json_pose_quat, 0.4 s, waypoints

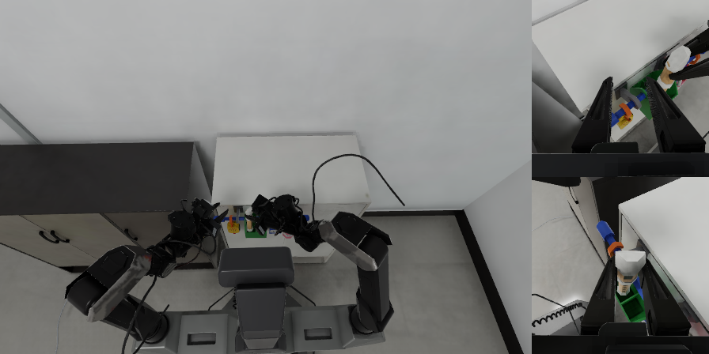R 309 26 82, 46 76 -46, 86 -52 0, 23. L 307 113 129, 74 -56 -37, -62 -78 -6, 32. Camera -81 -7 958, 52 -3 -86, -4 -100 1
{"right": {"position": [0.309, 0.026, 0.082], "rotation": [0.257, -0.744, -0.419, -0.452], "gripper": 0.023}, "left": {"position": [0.307, 0.113, 0.129], "rotation": [0.161, 0.775, -0.291, 0.538], "gripper": 0.032}}

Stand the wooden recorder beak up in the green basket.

{"right": {"position": [0.309, 0.025, 0.051], "rotation": [0.252, -0.752, -0.419, -0.442], "gripper": 0.000}, "left": {"rotation": [0.160, 0.776, -0.295, 0.535], "gripper": 0.033}}
